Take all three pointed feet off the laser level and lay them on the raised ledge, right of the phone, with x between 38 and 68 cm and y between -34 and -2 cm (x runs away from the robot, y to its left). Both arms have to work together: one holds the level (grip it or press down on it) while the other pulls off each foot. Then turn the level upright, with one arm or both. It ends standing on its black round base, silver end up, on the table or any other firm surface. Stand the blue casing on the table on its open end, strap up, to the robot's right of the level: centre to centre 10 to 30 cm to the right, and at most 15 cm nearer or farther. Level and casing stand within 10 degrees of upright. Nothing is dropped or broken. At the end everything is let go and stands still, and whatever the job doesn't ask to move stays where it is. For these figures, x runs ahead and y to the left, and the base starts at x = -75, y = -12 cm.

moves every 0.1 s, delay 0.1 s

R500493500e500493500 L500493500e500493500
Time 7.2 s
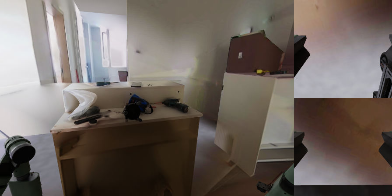C515 R615644352498596529580484558076e646628303 L387658353497600500600503501077e372632309 E500515

R500484501e500485501 L500485500e500486500
R500481502e499482497 L500483501e500481497
R500480501e499480496 L500481500e500479497
R500481501e500481498 L500480501e500480499
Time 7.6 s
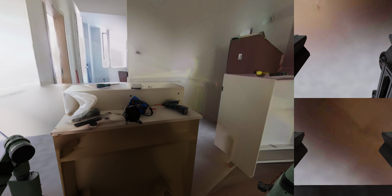C515 R614639355498596528579484559076e646624307 L387653355497600499600503502077e371628311 E500515

R501481502e499481496 L500482501e501480497
R500480501e499479495 L500481500e501479496
R500480501e499480498 L500481500e500480498
R500480501e500481500 L500481500e500481500
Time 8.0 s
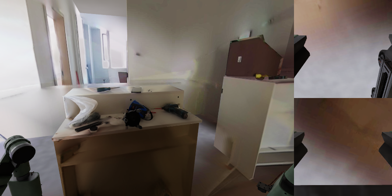C515 R614641355498596528579484559076e645626306 L386655355497600499600503502077e371630312 E500515

R500481502e499481497 L500482501e501481498
R500480502e499480496 L500480500e501479497
R500480501e500480499 L500481500e500480499
R501480502e499481496 L500482501e501480497
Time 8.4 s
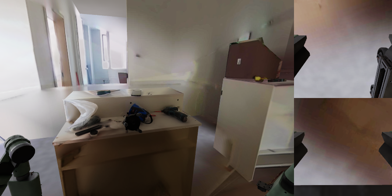C515 R615641355498596528579484559076e647627307 L388656353497600499600503502077e373631310 E500515

R501480501e499479496 L499480501e501479496
R500480501e499480498 L499480500e500480498
R500481502e499480496 L500482500e500480496
R500480501e499479495 L500481500e500478495
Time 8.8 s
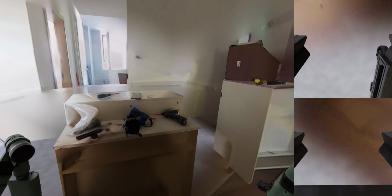C515 R613638354498596528579484559076e645624307 L385652352497600500600503503077e370628308 E500515

R500480501e499480497 L500481501e501479498
R500480501e499481500 L500481501e500481499
R500481502e499481497 L500482501e501480497
R500480501e499480496 L500480500e501479497
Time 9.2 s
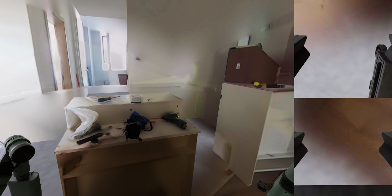C514 R617641356499596528580484558076e648626308 L389655358497600500600503501077e374631314 E500515

R500480501e500480499 L500480500e500480498
R500481502e499481496 L500482501e500480496
R500480501e499479495 L500481500e501479496
R500480501e499480498 L500481500e501480497
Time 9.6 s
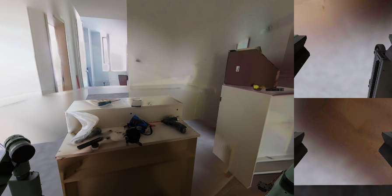C515 R610636352498596528580484558076e641621303 L382651355497600499600503500077e366626312 E500515

R501480502e498480495 L500482501e501479496
R500480501e498479494 L499480500e501478495
R500481501e499480496 L499480500e500479497
R500480501e500481500 L500481500e500481499
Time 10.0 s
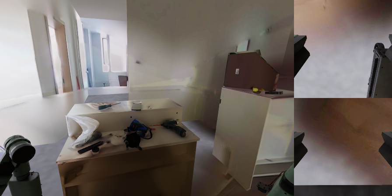C515 R614640354498596528579484559076e645625305 L386654354497600499600503501077e371629311 E500515

R500480502e499481497 L500482501e500481497
R500480502e499479496 L500481501e500479497
R500480501e500480498 L500481500e500481498
R500481502e499481496 L500482500e501480496
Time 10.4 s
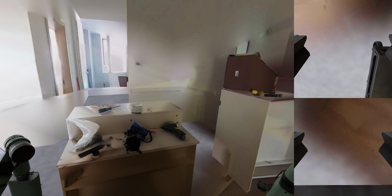C515 R614637355498596528580484558076e646623306 L387652356497600499600503501077e371627313 E500515

R500480501e499480495 L500481500e501479496
R500480501e499480497 L500481500e500480498
R501481502e499481495 L500482501e501479496
R500480501e499479494 L500480501e501478496
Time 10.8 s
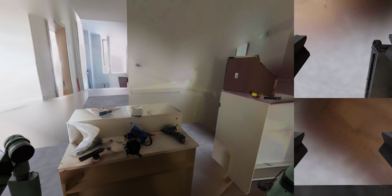C515 R612640354498596528580484559076e644625307 L384654354497600499600503501077e369630311 E500515

R500480501e499480497 L500481500e501479497
R501480502e498480494 L500482500e502480495
R500480501e498479493 L499480500e501478495
R500480501e499480496 L500481501e500479497
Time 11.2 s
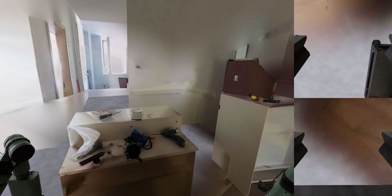C514 R614638353499596528580484558076e645623305 L386651357497600500600503500077e370627314 E500515

R500480501e500480499 L500481501e500480498
R500481502e499481496 L500482501e501480496
R500480501e499480495 L500480500e501479496
R500480501e499480497 L500481500e500480498
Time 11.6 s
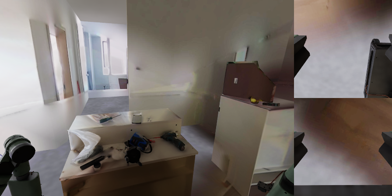C515 R613640354499596528580484557076e644625305 L385654357497600499600503500077e369629314 E500515

R500481502e499481495 L501482500e501480495
R501480501e499479494 L500481500e501478495
R501480501e499480496 L500481501e501479497
R500480501e499481500 L500481500e500481499
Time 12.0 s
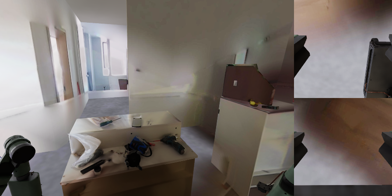C515 R613644351499596528580484557076e644629302 L386658356497600499600503500077e370633312 E500515

R500481502e499481497 L501482500e501481497
R500480501e499479496 L500480500e501479497
R500480501e500480498 L499481500e500480499
R500481502e499481496 L499482501e500480496
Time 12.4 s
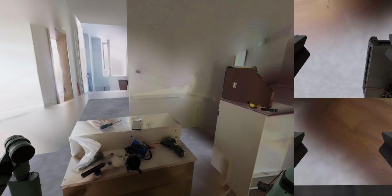C515 R614639353498596528579484559076e645624305 L386653352497600499600503501077e371628310 E500515

R500480501e498479495 L500481501e501478496
R500480501e499480498 L500481500e500480498
R500480501e500481500 L500481500e500481499
R500481502e499481497 L500481501e501480498
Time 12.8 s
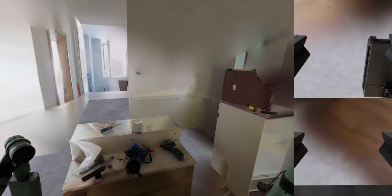C515 R613639351499596528581484557076e643624302 L385653356497600499600503499077e369629313 E500515

R500486501e499486496 L500486501e501485497
R500493501e500493499 L500494500e500494499
R500497501e500498500 Le500498499
R500498501e500498499 Le500498499
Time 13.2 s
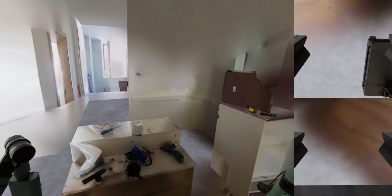C515 R612642355499596528579484559076e644627306 L385656356497600500600503501077e369631312 E500518

R500498501e500499499 Le500498499
R501498502e499498499 Le500498499
R501498502
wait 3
E500664
E500664
E500621
E500551
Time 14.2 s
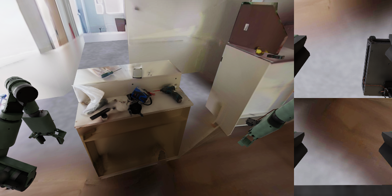C538 R612637349499596528580484558076e643622300 L384650352497600500600503500077e369626309 E500539

E500511
hold
hold
R494500500500501501492 L505499502
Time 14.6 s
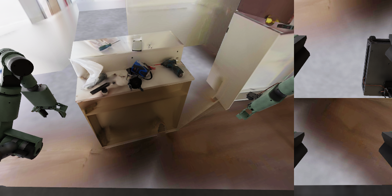C548 R613632349499596528579484559076e643617300 L385646350497600500600503501077e371621307 E500548

R489500501501502501492 L510498503499498500500
R479501502502503502487 L520497506498496499500
R471502503503505503493e490501506 L529496510498496499500e512491516
R459504504504507504490e483503508 L540495513497495499500e518488521
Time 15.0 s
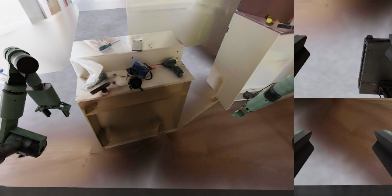C548 R607633350497595531582485555063e639619302 L391646351498600497600502505077e375620309 E500548

R452504505505507504493 L546494515496494499500
R442505505506509505489 L556492518496493498500
R437505506506511506494 L561491520495492498500
R434505506506510507489e454509505 L563491521495492498500e541477525
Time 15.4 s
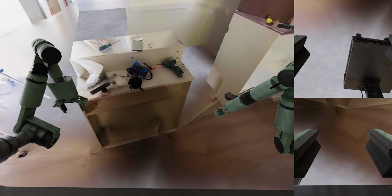C548 R586635352496592538590487541050e626622304 L411644357500600491599501516077e388615318 E500548

R434505506506510506493e455507503 L563491521495491498500e537474524
R435505505506510506489 L562491521495491499500
R434505505506510506494 L563490521495492499500
R435506505506511506489 L563490521496492498500
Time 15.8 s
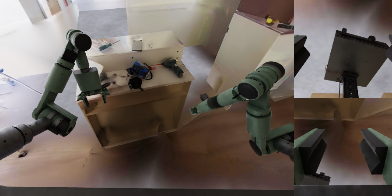C548 R559637355495588547597492525037e605626305 L438641366504598483596501530077e405605327 E500548

R435505506507511506493 L563490520496491498500
R441505505506509506500 L557492518495492498500e530462516
R446504504505508505500 L552492517496493498500e526460515
R457503503504507504500 L541492515497494499500
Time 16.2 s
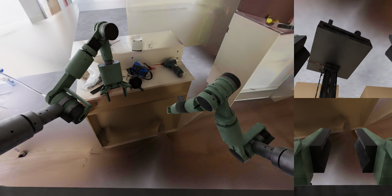C548 R533640358496583556600500508027e586628300 L463638374509597477591501541077e421591334 E500548

R464502502503505503500 L535493512498495500500
R476502502502504502500e488494504 L523495508498497500500
R484501501502503501500e495493509 L516496505499498499500
R493499501 L508498502
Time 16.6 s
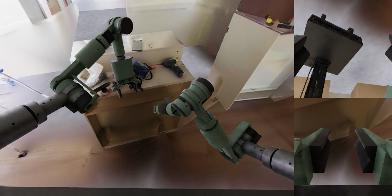C548 R520641359497580560600504500027e577626299 L475637378511596474588502547077e429580337 E500548

R498499500 L502499500
hold
hold
hold
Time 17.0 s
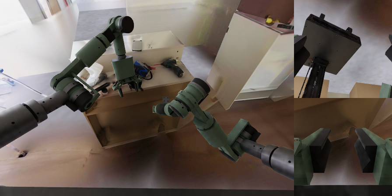C548 R519641359498580560600503500027e577626301 L476636378512596475588502548077e429578337 E500548

hold
B505501500
B510501500
B515502500
B518502500
B520503500
B520503500
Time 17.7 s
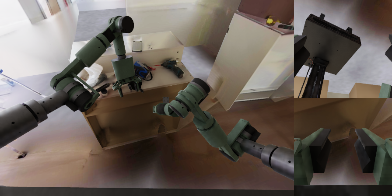C548 R519645359498580560600503499027e577629300 L476640379512596475588502547077e429582338 E500548

B520503500
B520503500
B519504500
B519504500
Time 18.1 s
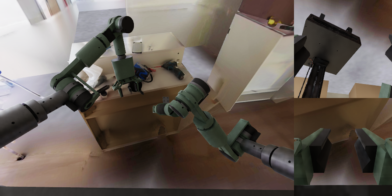C548 R520644358498580560600503499027e578628299 L478639378512596475588502547077e430581337 E500548

B519504500
B520503500
B520503500
B520503500
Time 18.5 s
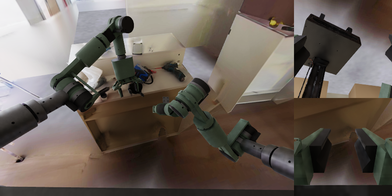C548 R521642359498580560600503499027e579626300 L479637379512596475588502547077e431579337 E500548

B520503500
B519503500
B519503500
B519504500
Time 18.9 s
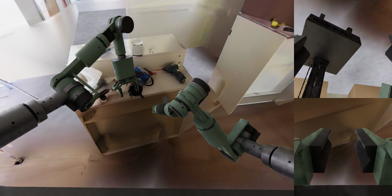C547 R518641364497580560600503500027e576625305 L475636383512596475588502548077e429578341 E500548

B520504500
B520504500
B520503500
B520503500
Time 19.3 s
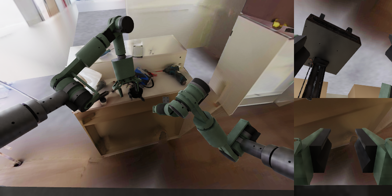C548 R521643360498580560600503499027e579627301 L478638380512596475588502548077e431580338 E500548

B519503500
B519503500
B519503500
B520504500
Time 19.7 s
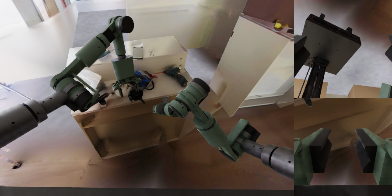C547 R517645361498580560600503499027e574629301 L474640380511596475588502547077e427582339 E500548

B520504500
B520504500
B520503500
B520503500
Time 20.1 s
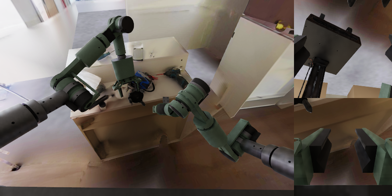C547 R520643362498580560600503499027e577627303 L477638381512596475588502547077e430580340 E500548

B519503500
B519503500
B519504500
B519504500
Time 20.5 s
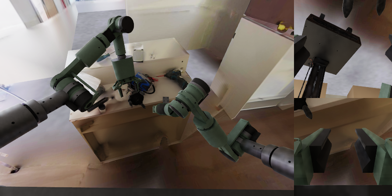C547 R520644361498580560600503499027e578628301 L478639380512596475588502547077e431581339 E500548

B520504500
B520503500
B520503500
B520503500
